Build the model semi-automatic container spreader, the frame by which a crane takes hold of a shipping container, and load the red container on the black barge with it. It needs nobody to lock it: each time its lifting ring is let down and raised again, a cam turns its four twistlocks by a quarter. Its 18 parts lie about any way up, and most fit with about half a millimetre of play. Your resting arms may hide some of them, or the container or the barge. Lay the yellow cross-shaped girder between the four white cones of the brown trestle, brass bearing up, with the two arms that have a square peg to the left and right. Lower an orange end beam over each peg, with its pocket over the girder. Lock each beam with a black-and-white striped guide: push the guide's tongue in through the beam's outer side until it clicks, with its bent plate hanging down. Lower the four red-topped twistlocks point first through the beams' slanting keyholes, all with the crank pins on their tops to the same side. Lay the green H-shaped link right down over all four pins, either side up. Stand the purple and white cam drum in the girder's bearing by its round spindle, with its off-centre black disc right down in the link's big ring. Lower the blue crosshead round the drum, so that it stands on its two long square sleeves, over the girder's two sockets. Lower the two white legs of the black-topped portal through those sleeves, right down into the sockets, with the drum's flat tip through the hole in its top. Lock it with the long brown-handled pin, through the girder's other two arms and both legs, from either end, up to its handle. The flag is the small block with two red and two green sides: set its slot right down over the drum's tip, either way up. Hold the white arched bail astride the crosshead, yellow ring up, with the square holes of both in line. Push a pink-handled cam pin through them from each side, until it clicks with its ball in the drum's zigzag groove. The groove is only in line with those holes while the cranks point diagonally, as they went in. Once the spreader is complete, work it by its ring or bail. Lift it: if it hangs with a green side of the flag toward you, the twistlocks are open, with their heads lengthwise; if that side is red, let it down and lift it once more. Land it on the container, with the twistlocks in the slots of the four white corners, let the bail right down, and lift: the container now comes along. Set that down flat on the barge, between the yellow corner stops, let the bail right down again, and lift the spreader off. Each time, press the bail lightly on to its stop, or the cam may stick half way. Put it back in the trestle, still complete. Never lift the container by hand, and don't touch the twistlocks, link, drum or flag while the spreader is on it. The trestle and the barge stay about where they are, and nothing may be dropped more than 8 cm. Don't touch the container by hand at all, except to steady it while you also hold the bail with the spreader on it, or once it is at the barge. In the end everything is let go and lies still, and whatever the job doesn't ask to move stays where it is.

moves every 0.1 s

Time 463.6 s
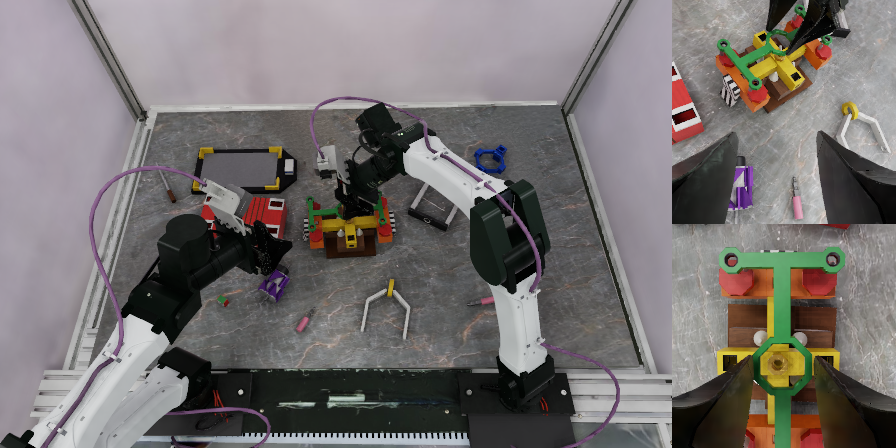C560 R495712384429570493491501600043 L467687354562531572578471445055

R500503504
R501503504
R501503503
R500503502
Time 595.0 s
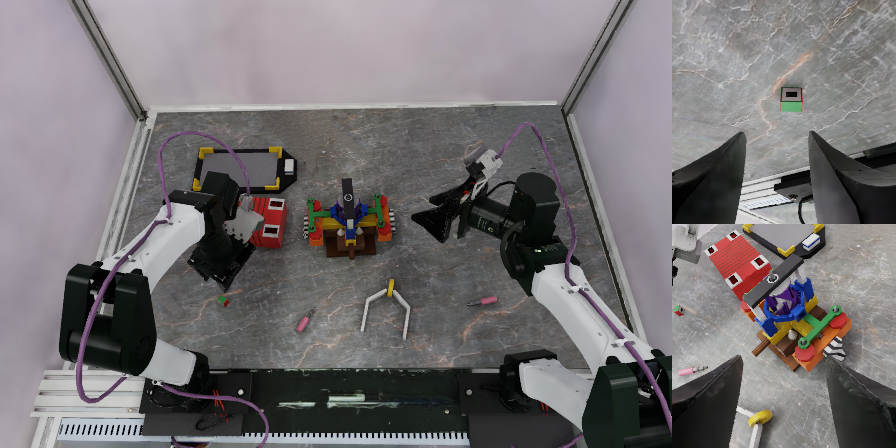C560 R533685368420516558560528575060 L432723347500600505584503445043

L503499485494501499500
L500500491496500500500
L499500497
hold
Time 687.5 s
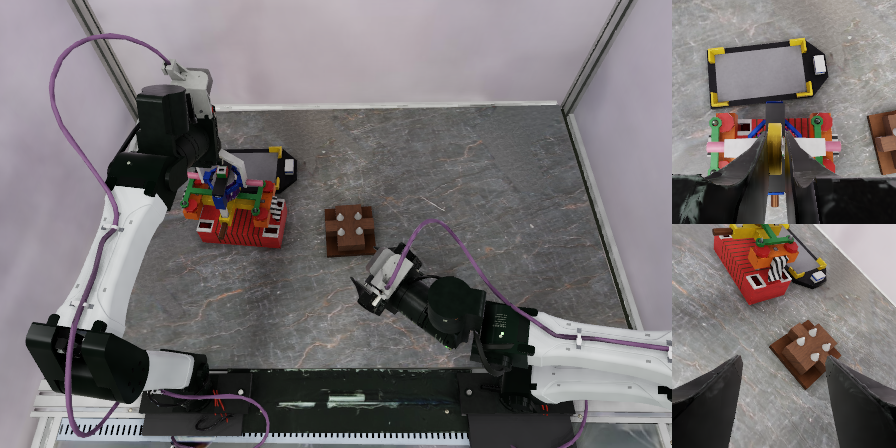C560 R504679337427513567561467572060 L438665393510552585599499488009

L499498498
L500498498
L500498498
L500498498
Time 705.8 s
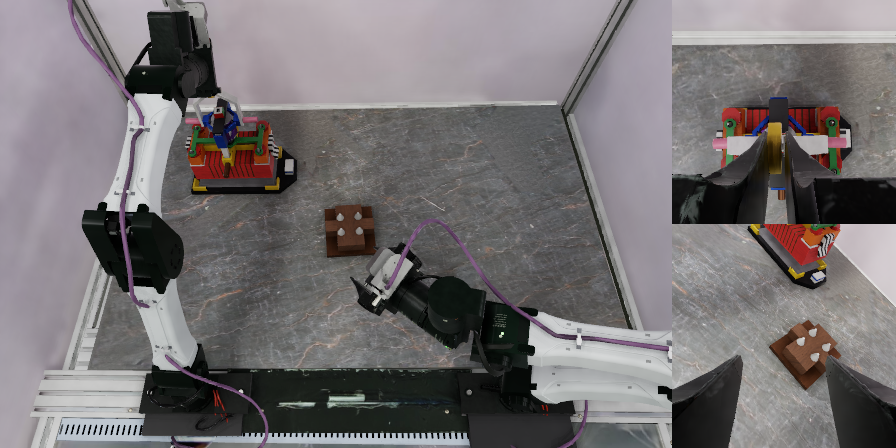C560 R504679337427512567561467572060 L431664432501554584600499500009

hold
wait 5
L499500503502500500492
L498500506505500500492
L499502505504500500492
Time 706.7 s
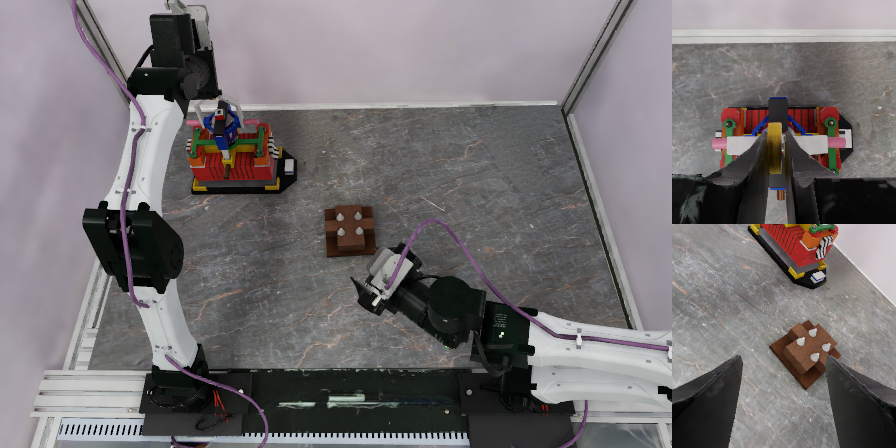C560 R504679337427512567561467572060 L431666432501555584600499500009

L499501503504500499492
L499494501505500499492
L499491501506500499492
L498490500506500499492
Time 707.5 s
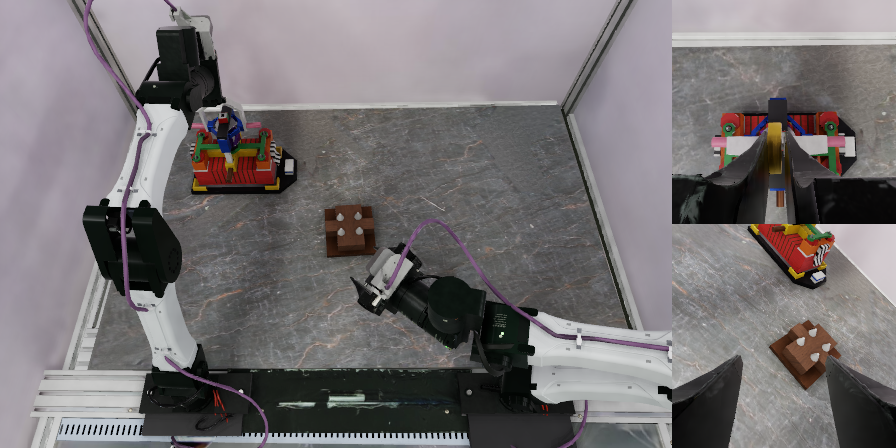C560 R504679337427512567561467572060 L432672434501552585600499499009

L495503494499500500492
L495506493497500500492
L494509491496500500492
L494511491495500500492
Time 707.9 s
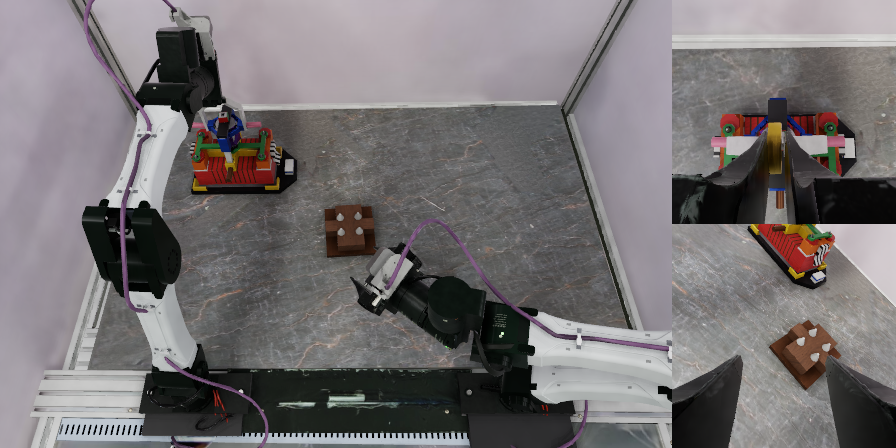C560 R504679337427512567561467572060 L432672434501551586600499499009

L494511491495500500492
L494511491495500500492
L494511492495499500492
L494511492495499500492
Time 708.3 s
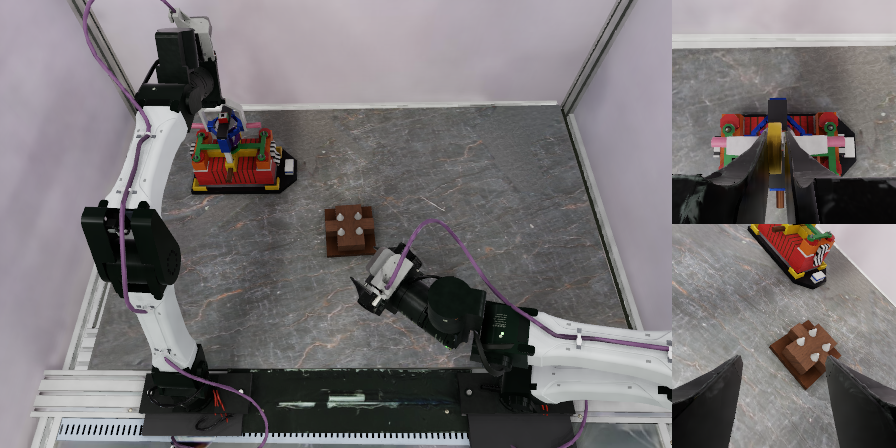C560 R504679337427512567561467572060 L432672434502551586600498499009

L494510492495499500492
L494510492495500501492
L495510492495500501492
L496510493495500501492
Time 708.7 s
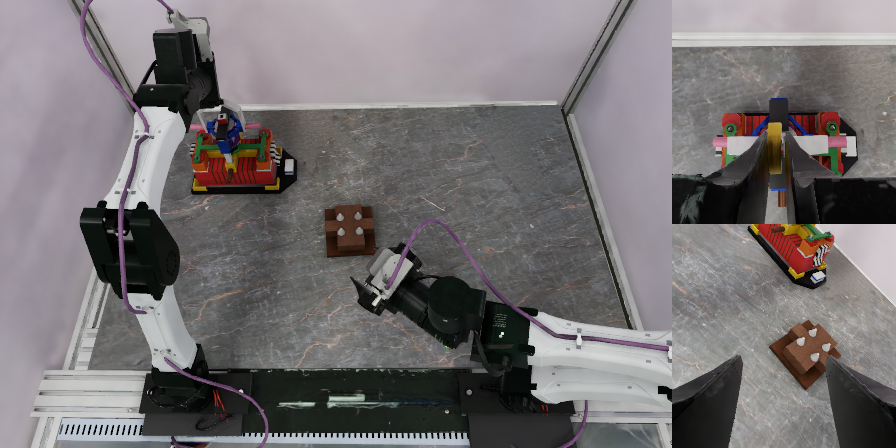C560 R504679337427512567561467572060 L431672433502551586600498499009

L498509494496500501492
L499509495496500501492
L499508496496500501492
L499508496497500500492
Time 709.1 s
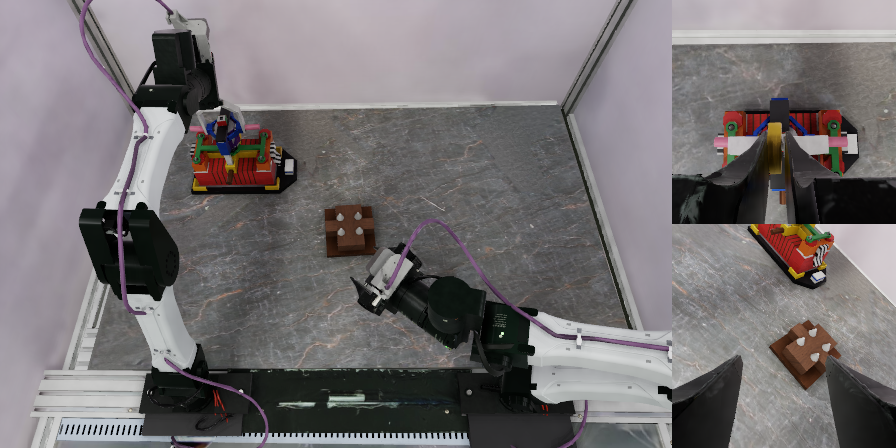C560 R504679337427512567561467572060 L430672433502552585600499499009

L499508496497500500492
L499508496497500500492
L500507497497500500492
L501507498
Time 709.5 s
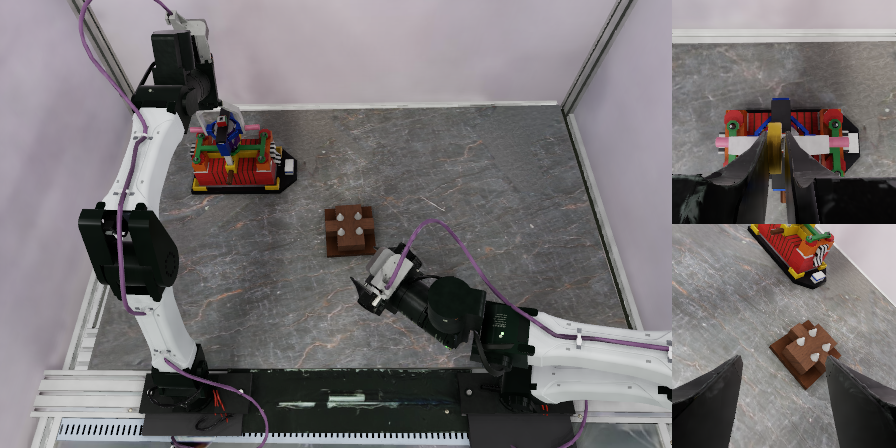C560 R504679337427512567561467572060 L430673432501552585600499499009

L501507498
L501507498
L501507498
L500507498
L501506498
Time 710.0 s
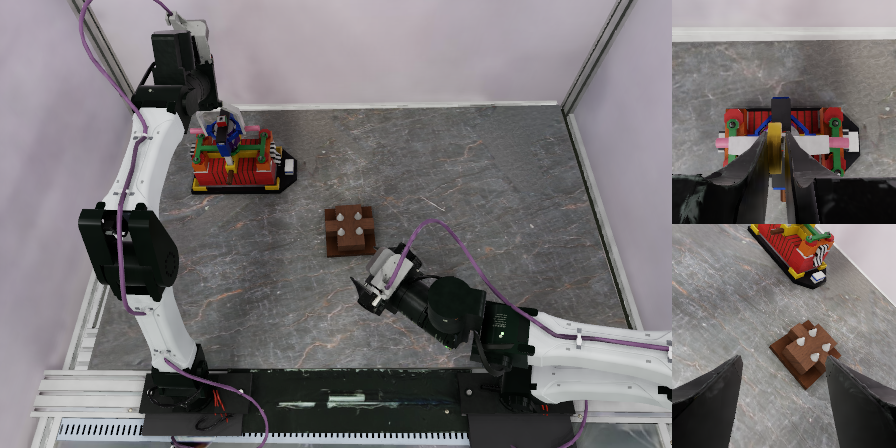C560 R504679337427512567561467572060 L430673432501553585600499499009

L501505499
L501505499
L500505499
L501505499
L501505499
L500505499
L500504499
L500504499
L501504499
L500504499
L500504499
L500504500
L500504500
L500503500
L500503500
L500503500
L501503500
L503503502500500500492
L505502504502501500492
L505505505
L505509505501500501492
L506511506
L506512506
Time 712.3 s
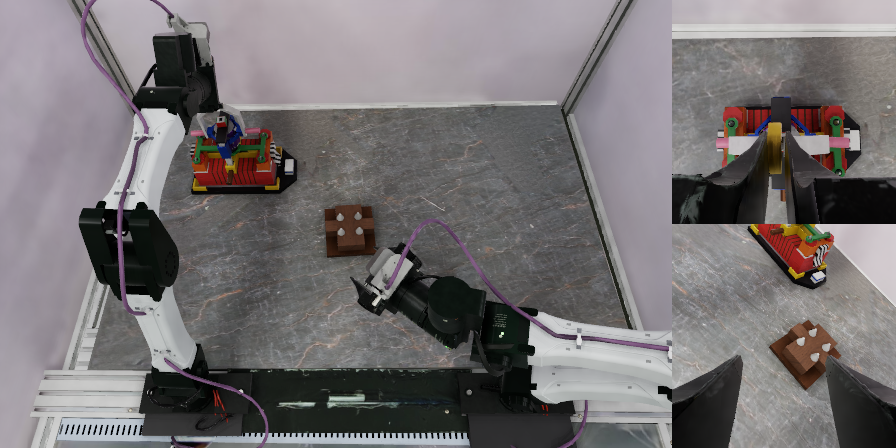C560 R504679337427512567561467572060 L430675432501554584600499499009

L506514507
L506514507
L506514507
L506512506
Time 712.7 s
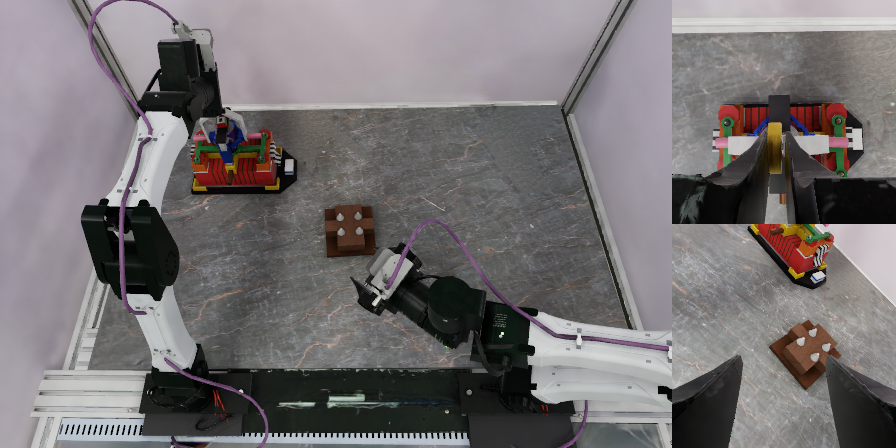C560 R504679337427512567561467572060 L430679432502555584600499499009

L506508506503500501492
L505507505
L504507504502500501492
L504506504
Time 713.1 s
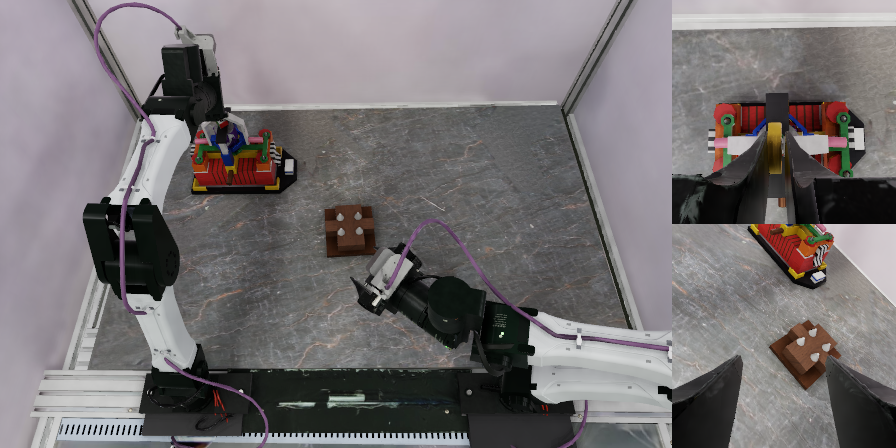C560 R504679337427512567561467572060 L431681432502555583600499499009

L504504502
L504505501501500501492
L504504501
L504502501
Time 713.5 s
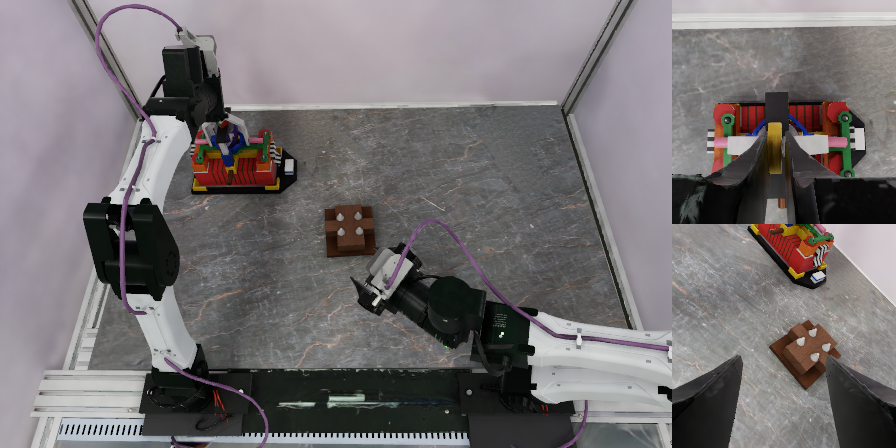C560 R504679337427512567561467572060 L431682432502555583600499499009

L504502501
L504502501
L503502501
L502502501
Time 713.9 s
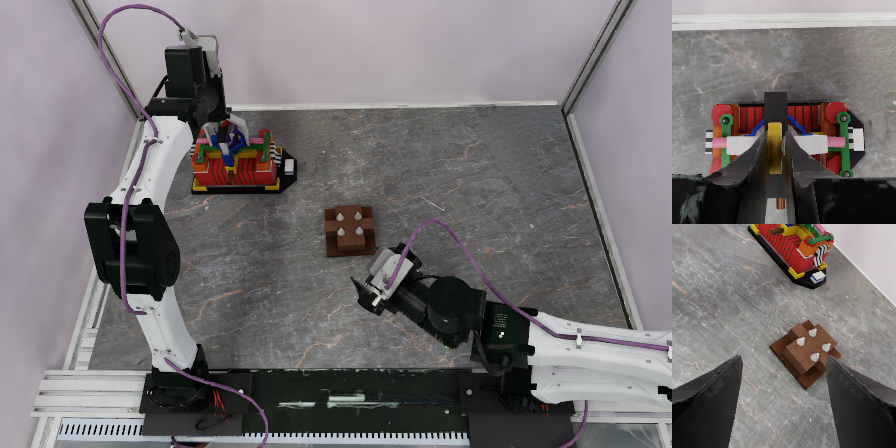C560 R504679337427512567561467572060 L432682433502555584600499498009

L500502501
L500502501
L501502501
L501502500
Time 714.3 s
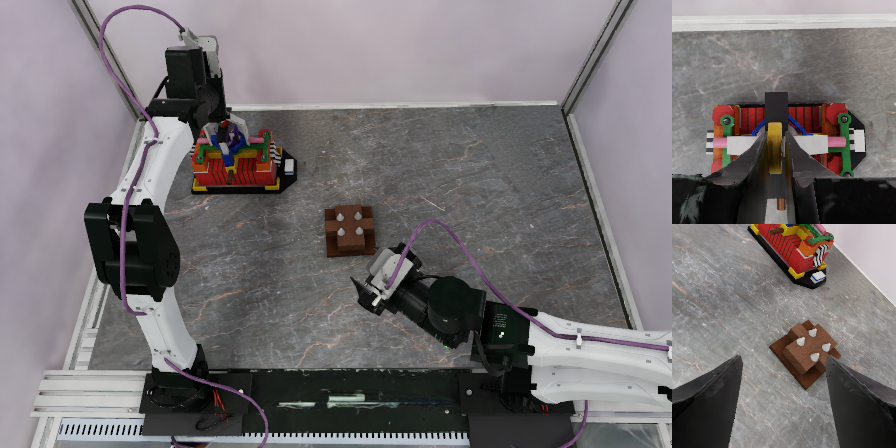C560 R504679337427512567561467572060 L432682433501554584600500499009

L501502500
L501502500
L501502500
L500502500
L500502500
L498499496497500500492
L496497492494499500492
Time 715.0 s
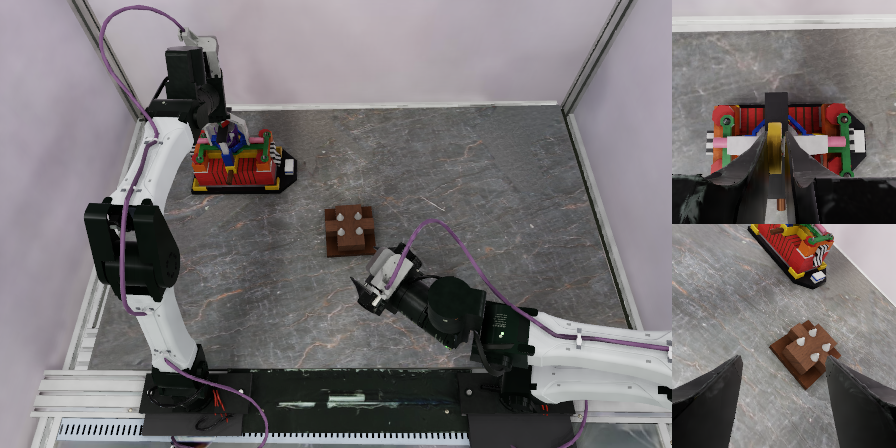C560 R504679337427512567561467572060 L432682433501554584600500499009

L496491492494499500492
L496485493494499500492
L497479493495499499492
L497474492496499499492
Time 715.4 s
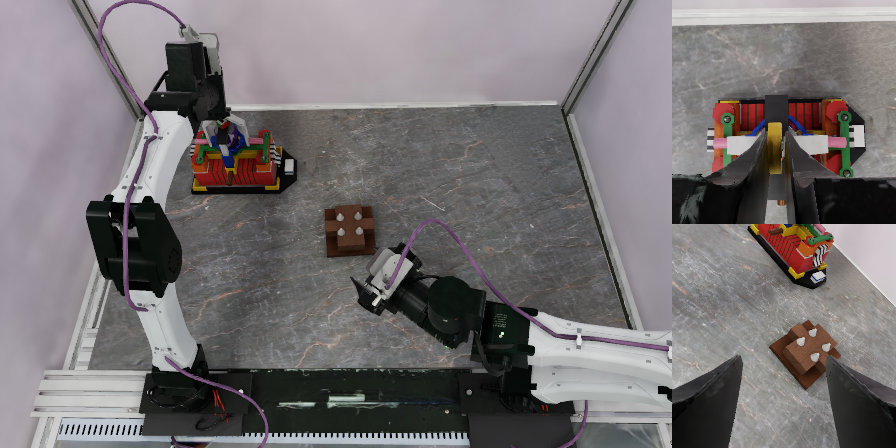C560 R504679337427512567561467572060 L432682432501558581600500499009

L498469492
L498464493
L498455499504500499492
L498450504508500499492
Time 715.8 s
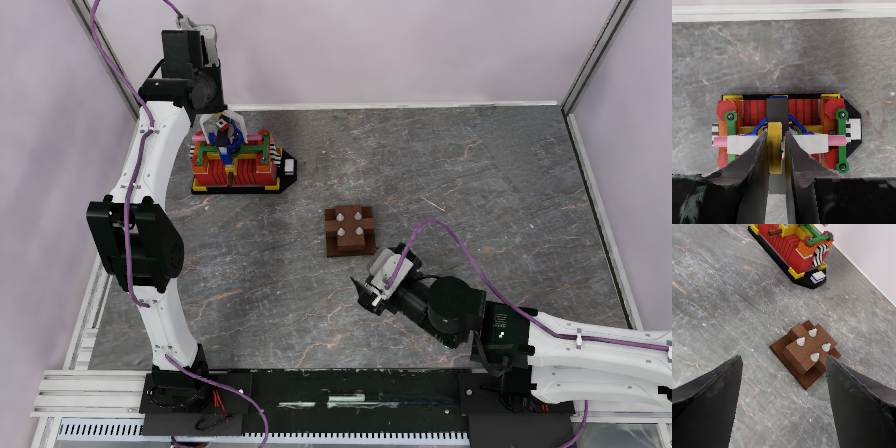C560 R504679337427512567561467572060 L432676432501560580600500499009

L499457504508500499492
L498464502507499499492
L498466501507499499492
L498466501508499499492
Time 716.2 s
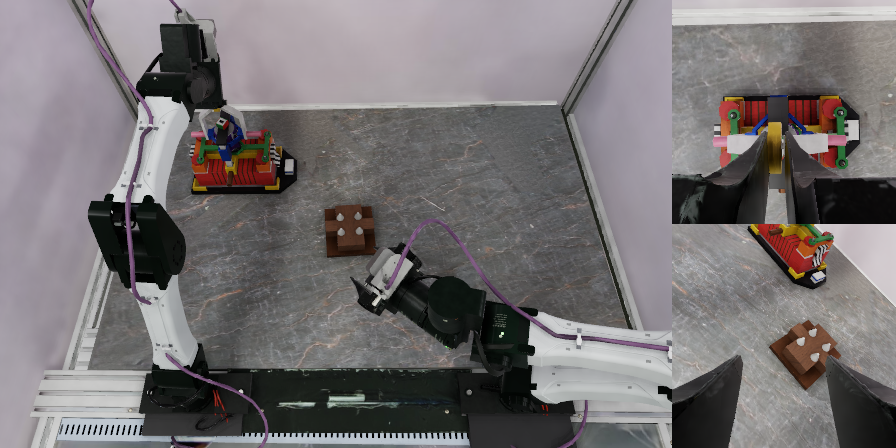C560 R504679337427512567561467572060 L432675432501561579600500499009

L498466501508500499492
L498466502508500499492
L499467502508500499492
L498470503508499499492
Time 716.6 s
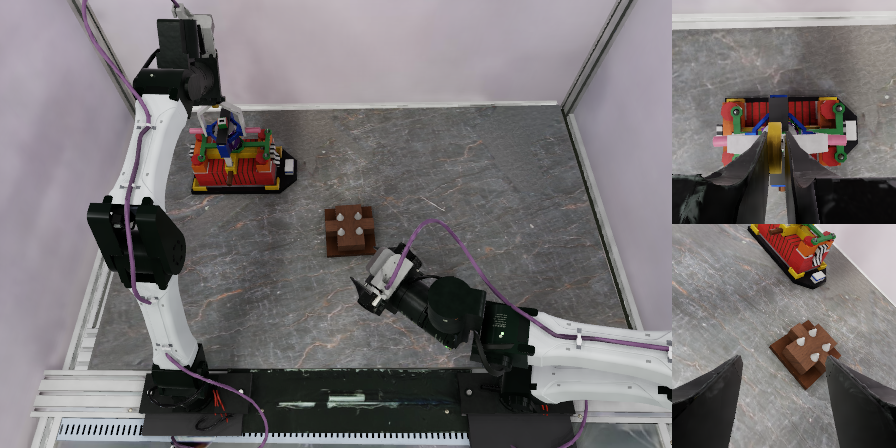C560 R504679337427512567561467572060 L432672432501560580600500499009

L498479502506499499492
L498479505507499499492
L498479505508499499492
L499480506508499499492
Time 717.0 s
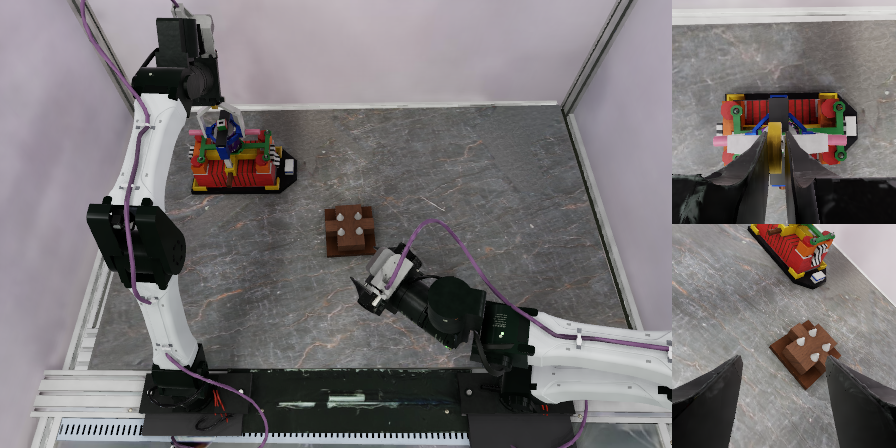C560 R504679337427512567561467572060 L431672431501561579600500499009

L499481507508500499492
L498481507508500499492
L499481506508500499492
L499482506507500499492
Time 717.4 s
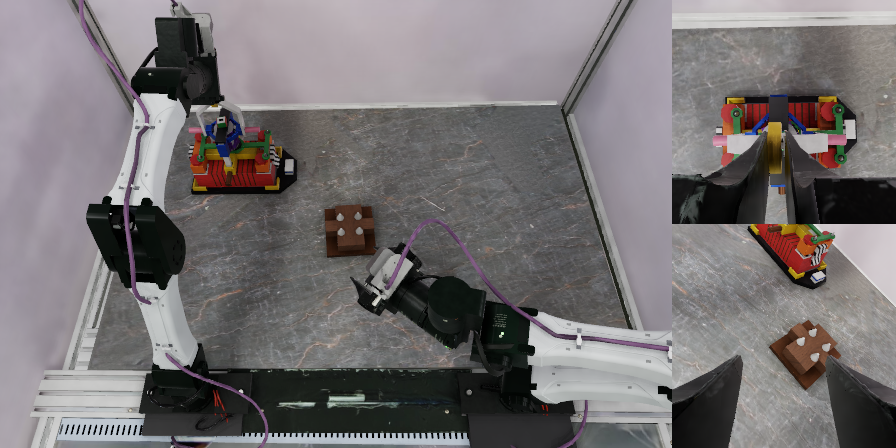C560 R504679337427512567561467572060 L431671432501560580600500499009

L499484504506500500492
L500486502505500500492
L500488501504500500492
L500489500503500500492
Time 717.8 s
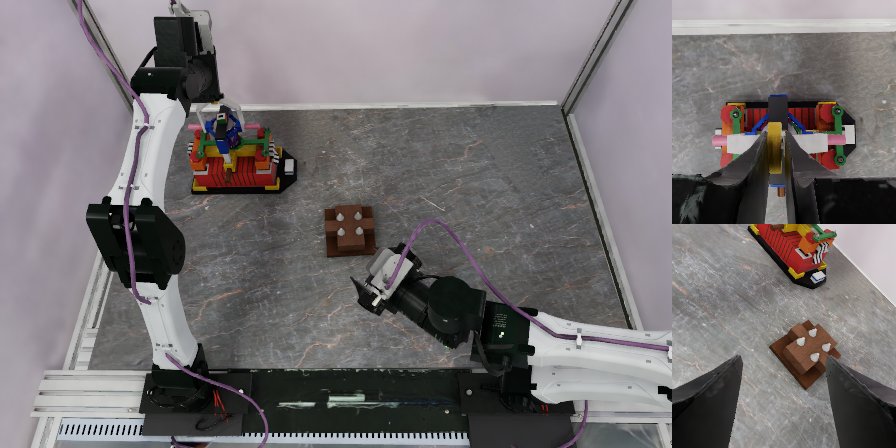C560 R504679337427512567561467572060 L431670433501558581600500499009

L500490500503500500492
L500490500
L500491500
L500494500
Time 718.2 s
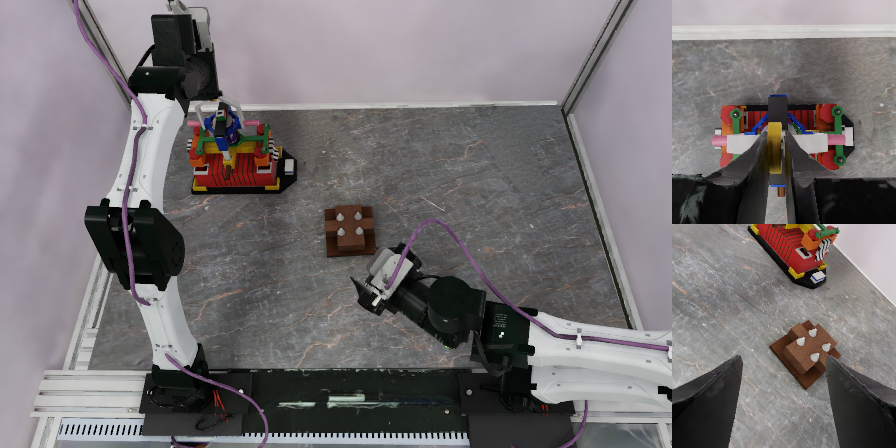C560 R504679337427512567561467572060 L431667433501556583600499499009

hold
L500503500
L500507500
L500507499
L500507499
L500507499
L500507499
L500507499
L500507499
L500505495496499500492
L499503491493499500492
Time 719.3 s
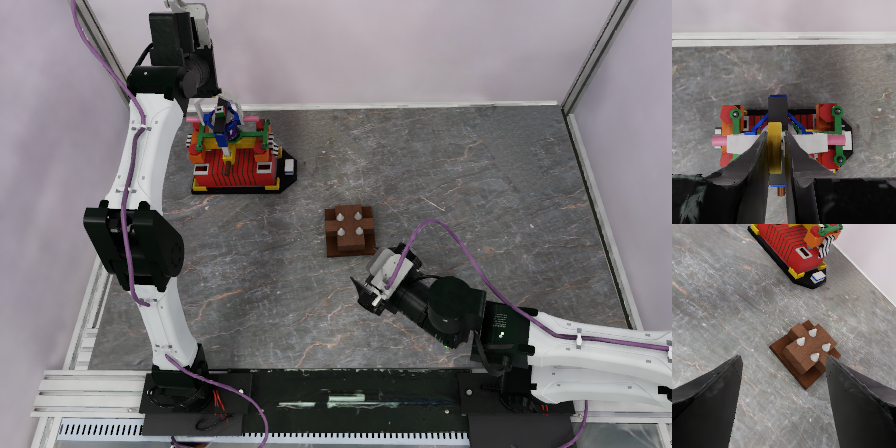C560 R504679337427512567561467572060 L431666433501554584600499499009

L507497488493498500492
L516492487495498500492
L531495489499497500492
L544501488501497500492
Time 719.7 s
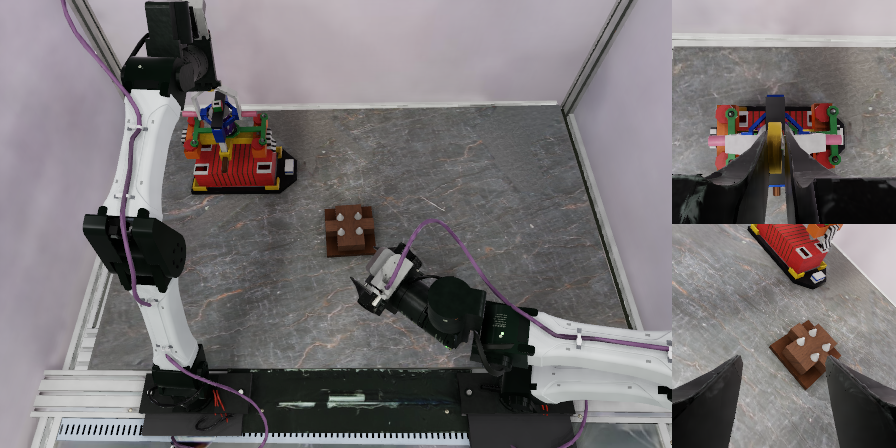C560 R504679337427512567561467572060 L435659429500554584600499501009

L552509476499497500492
L551511466497497499492
L546508460497495500492
L542506460497494500492
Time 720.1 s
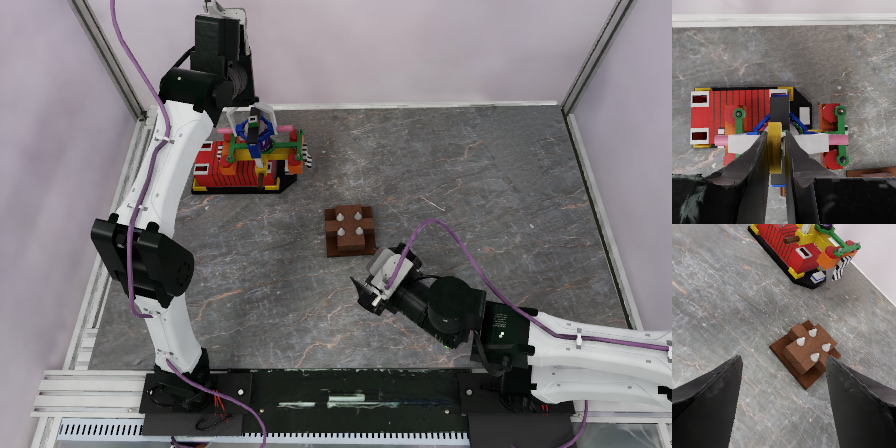C560 R504679337427512567561466572060 L453661420503556583600498498009

L539507461497493502492
L535512461496492503492
L531516461495491505492
L529519462495490506492
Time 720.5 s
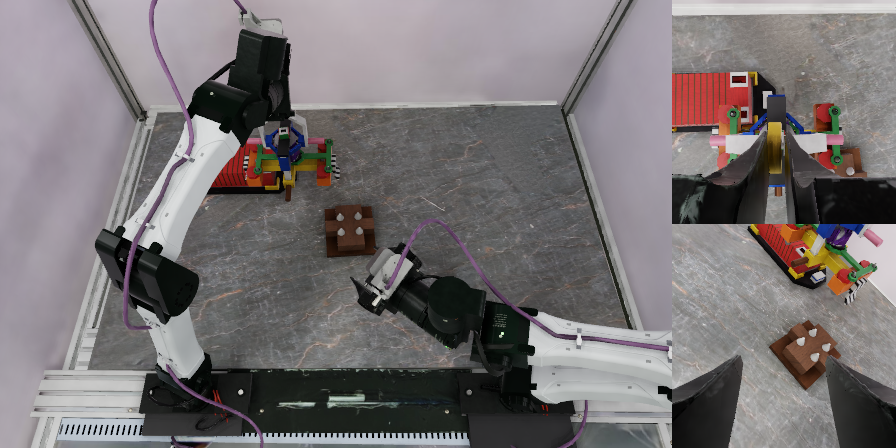C560 R504679337427512567561466572060 L469659409504555583600496498009

L530519462495490506492
L530517462495491506492
L531516461496491506492
L531514462496491507492
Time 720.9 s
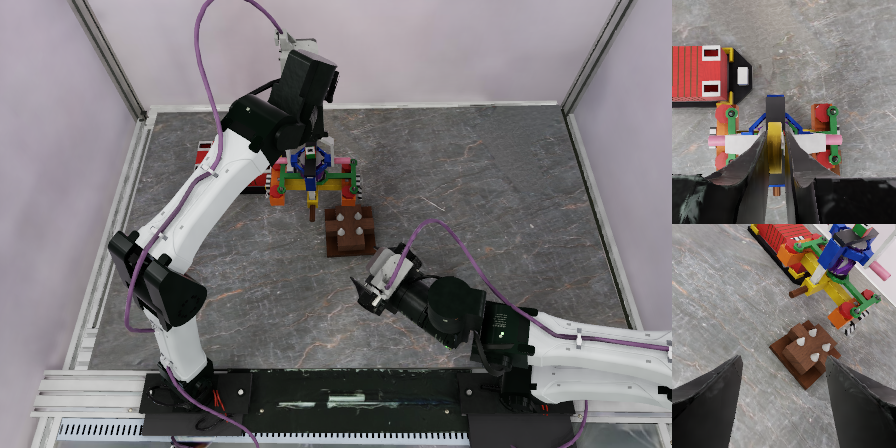C560 R504679337427512567561466572060 L483660398504557582600496499009

L533510466498491506492
L534509471500490507492
L535520484502490505492
L535532493503490504492
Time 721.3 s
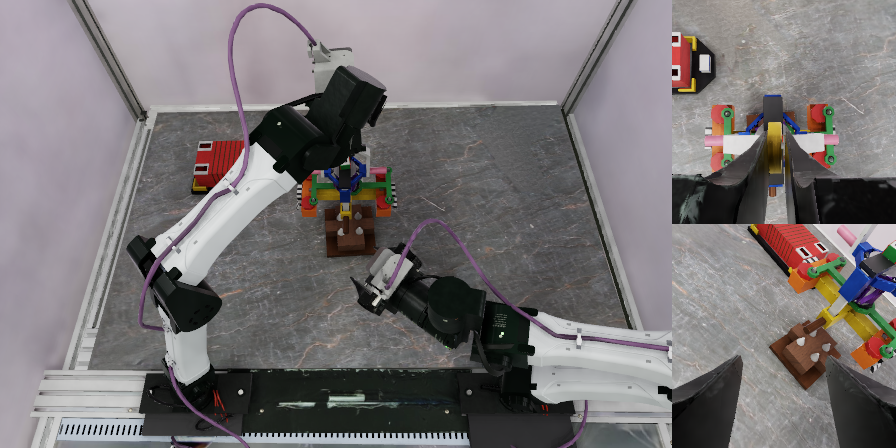C560 R504679337427512567561466572060 L499655387508554584599489497009

L521546501501491506492
L510552506501492507492
L495557506499492512492
L485552502497492514492
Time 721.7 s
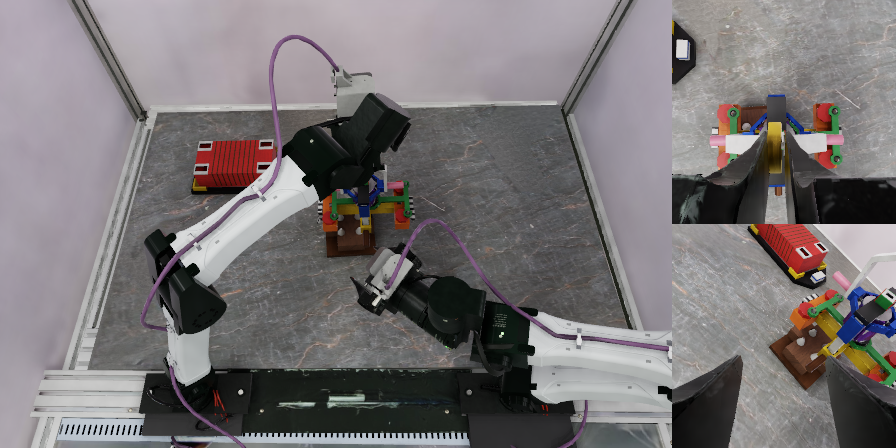C560 R504679337427512567561466572060 L505665386508555583599489498009

L483531499499493512492
L483515500502493509492
L485509501503493508492
L485508501503493508492
